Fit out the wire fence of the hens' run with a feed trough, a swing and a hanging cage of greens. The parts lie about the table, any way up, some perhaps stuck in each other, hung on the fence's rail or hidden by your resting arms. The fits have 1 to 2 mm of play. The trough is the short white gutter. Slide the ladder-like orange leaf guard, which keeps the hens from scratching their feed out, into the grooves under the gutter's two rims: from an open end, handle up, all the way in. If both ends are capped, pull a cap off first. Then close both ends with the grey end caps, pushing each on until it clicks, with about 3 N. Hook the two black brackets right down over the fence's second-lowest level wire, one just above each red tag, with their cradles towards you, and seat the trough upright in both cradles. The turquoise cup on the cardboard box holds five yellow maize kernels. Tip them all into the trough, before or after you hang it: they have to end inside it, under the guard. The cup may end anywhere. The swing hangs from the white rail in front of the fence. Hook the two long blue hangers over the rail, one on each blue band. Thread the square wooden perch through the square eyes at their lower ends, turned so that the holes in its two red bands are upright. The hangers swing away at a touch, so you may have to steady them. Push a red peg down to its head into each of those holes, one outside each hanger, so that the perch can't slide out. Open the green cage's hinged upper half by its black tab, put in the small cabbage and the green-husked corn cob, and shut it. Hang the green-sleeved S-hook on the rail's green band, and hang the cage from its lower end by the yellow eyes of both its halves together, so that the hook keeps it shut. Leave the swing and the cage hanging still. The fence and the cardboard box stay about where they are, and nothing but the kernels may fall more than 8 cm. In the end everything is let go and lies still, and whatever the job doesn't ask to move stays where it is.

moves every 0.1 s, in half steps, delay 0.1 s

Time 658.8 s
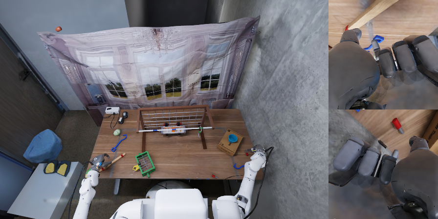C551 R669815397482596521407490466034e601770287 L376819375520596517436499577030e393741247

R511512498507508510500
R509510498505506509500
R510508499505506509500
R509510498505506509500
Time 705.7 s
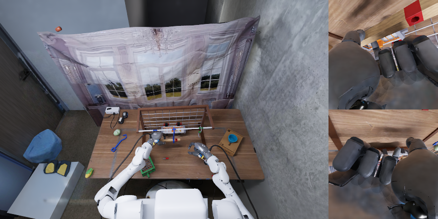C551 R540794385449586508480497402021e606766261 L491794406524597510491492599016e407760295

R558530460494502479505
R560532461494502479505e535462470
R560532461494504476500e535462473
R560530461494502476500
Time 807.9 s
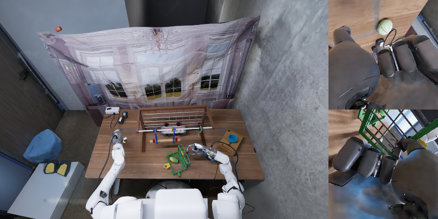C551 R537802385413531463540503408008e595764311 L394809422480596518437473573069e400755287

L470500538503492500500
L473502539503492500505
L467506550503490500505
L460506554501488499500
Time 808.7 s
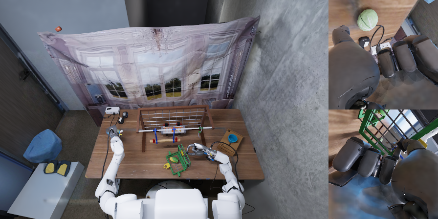C551 R537802385413531463540503408008e595764311 L380811438476595518428470562073e407757303

L486502526
L492500524501496499500
L495500518
L495502515501498499500
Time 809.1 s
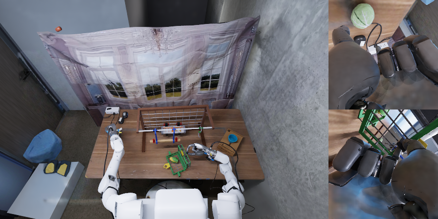C551 R537802385413531463540503408008e595764311 L376812442476595518426470560073e410756309

L494502514
L495502515501496499500
L497502514
L501500510
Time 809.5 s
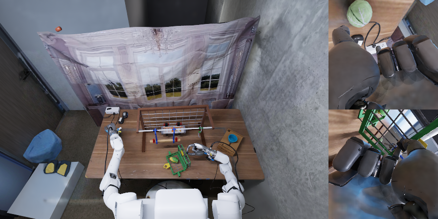C551 R537802385413531463540503408008e595764311 L374812444476595519425469558073e411755311

L503498506
L506500503
L506500503
L506500503
L506500503
L504500502
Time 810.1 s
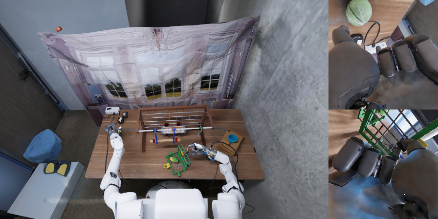C551 R537802385413531463540503408008e595764311 L374812445476595519424469558073e412755313

hold
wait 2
L500530500
L499560499
L500566494
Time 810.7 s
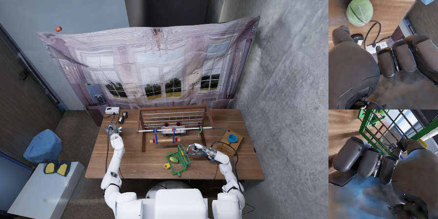C551 R537802385413531463540503408008e595764311 L374815446476595520425469558073e413755314

L496556498
L491548505
L491542505
L491534505
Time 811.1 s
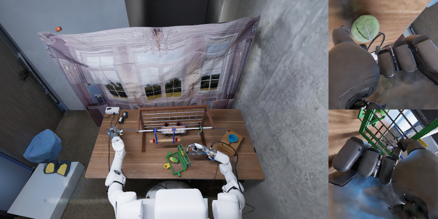C551 R537802385413531463540503408008e595764311 L374826446476595519425469558073e418755318

L491524505
L491522505
L496514504
L497508503
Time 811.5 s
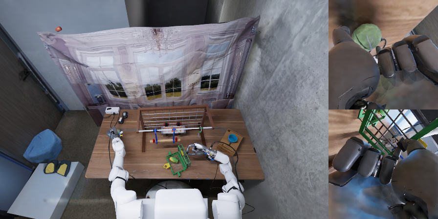C551 R537802385413531463540503408008e595764311 L372832446476595519425470558073e422753324

L497502503501500501460
L499500501500500503460
L500500500499500501460
L500500500500500500460
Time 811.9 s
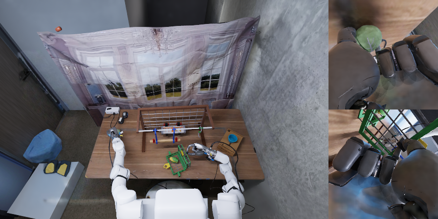C551 R537802385413531463540503408008e595764311 L372833447475595519425469558052e424752326

L500498500500500500460
L499472499
L496446498
L493430498
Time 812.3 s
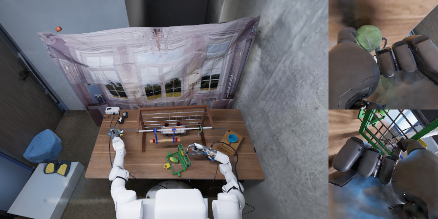C551 R537802385413531463540503408008e595764311 L373829447476595518424470558052e422753324

L496430498
L497458497
L496484498
L499502496
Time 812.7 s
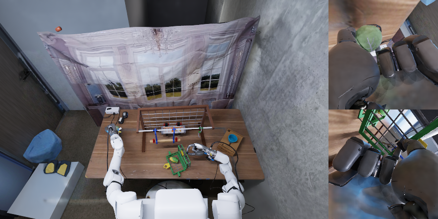C551 R537802385413531463540503408008e595764311 L372818447475595519425469558052e415754317

L497502497
L497500497
L497500497
hold
hold
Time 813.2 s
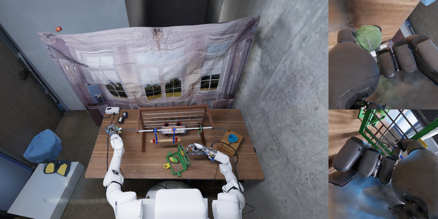C551 R537802385413531463540503408008e595764311 L372819447475595519425469558052e415755315

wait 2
L517496477499504499490
L536490453499510499490
L546492441499514499490
L530500459497508500490
L530498459496508498490
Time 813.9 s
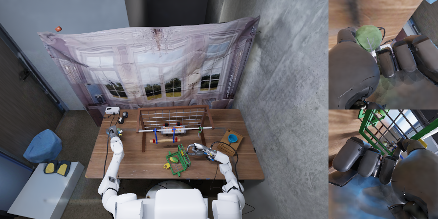C551 R537802385413531463540503408008e595764311 L378817439477596519428470563052e409757305

L540490452497512497490
L548490443499514499490
L529500460497508500490
L531500460496508498490
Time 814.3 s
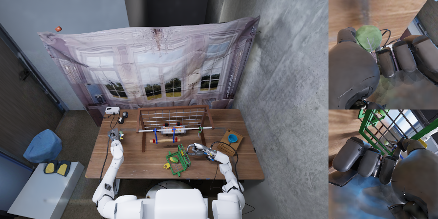C551 R537802385413531463540503408008e595764311 L386815431480596519432472568052e404757295

L542492454497512497490
L550490445499514499490
L533498462497510500490
L534500463496510498490
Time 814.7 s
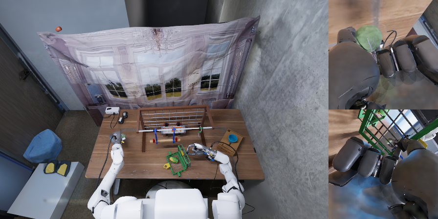C551 R537802385413531463540503408008e595764311 L394813423482597519437474573052e400756286

L543494455497512497490
L555492447497514497490
L534500463497510497490
L535500465496510498490
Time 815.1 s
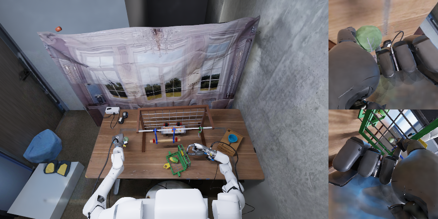C551 R537802385413531463540503408008e595764311 L402812415485597519443476579052e397754279

L544494457497512500490
L557492450497516497490
L535500465497510497490
L535498467499510499490
